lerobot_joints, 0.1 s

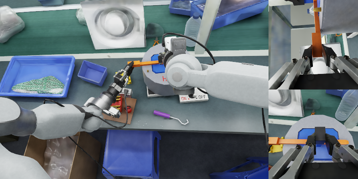R joints -128 -66 100 100 147 -8 60, 628 14 203, 70 10 -71, 13 -99 0, 22. L joints 128 46 -46 -107 -21 10 -60, 607 169 152, 89 -46 0, -1 0 -100, 20. Camera 141 34 850, 44 15 -89, 8 -99 -12
{"right_j1.pos": -128.3, "right_j2.pos": -66.1, "right_j3.pos": 99.8, "right_j4.pos": 99.8, "right_j5.pos": 147.0, "right_j6.pos": -8.1, "right_j7.pos": 59.8, "right_grip.pos": 22, "left_j1.pos": 127.7, "left_j2.pos": 46.3, "left_j3.pos": -45.9, "left_j4.pos": -107.4, "left_j5.pos": -21.0, "left_j6.pos": 10.0, "left_j7.pos": -60.0, "left_grip.pos": 20}

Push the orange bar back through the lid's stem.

{"right_j1.pos": -128.3, "right_j2.pos": -66.1, "right_j3.pos": 99.8, "right_j4.pos": 99.8, "right_j5.pos": 147.0, "right_j6.pos": -8.1, "right_j7.pos": 59.8, "right_grip.pos": 0, "left_j1.pos": 128.0, "left_j2.pos": 46.7, "left_j3.pos": -46.3, "left_j4.pos": -107.7, "left_j5.pos": -21.4, "left_j6.pos": 10.4, "left_j7.pos": -60.0, "left_grip.pos": 0}
